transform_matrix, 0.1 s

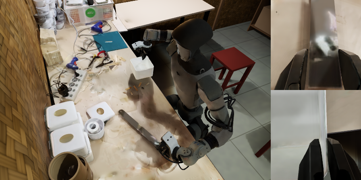R 47 -405 88, 23 0 -97, -11 -99 -3, 6. L 199 163 22, 29 -75 -59, -93 -36 0, 32. Camera 465 513 855, -25 -64 -73, -93 37 0
right matrix: 0.968 -0.112 0.226 0.047 -0.115 -0.993 0.001 -0.405 0.224 -0.027 -0.974 0.088; gripper: 0.006
left matrix: 0.215 -0.934 0.286 0.199 -0.550 -0.357 -0.755 0.163 0.807 0.005 -0.590 0.022; gripper: 0.032

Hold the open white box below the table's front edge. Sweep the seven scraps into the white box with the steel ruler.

right matrix: 0.967 -0.032 0.254 -0.006 -0.033 -0.999 -0.001 -0.397 0.254 -0.008 -0.967 0.095; gripper: 0.000
left matrix: 0.163 -0.962 0.220 0.214 -0.556 -0.274 -0.784 0.121 0.815 0.006 -0.580 0.025; gripper: 0.000
